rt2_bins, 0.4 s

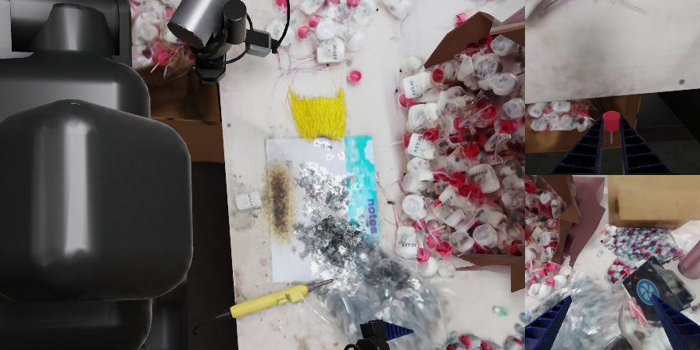R 449 -218 175, 82 13 -55, 16 -99 1, 103. L 130 347 45, 1 -1 -100, -6 -100 1, 21. Camera 207 -105 1261, 1 19 -98, 100 -5 0

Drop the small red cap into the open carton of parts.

0 128 128 128 128 128 128 0 105 159 121 128 128 129 255
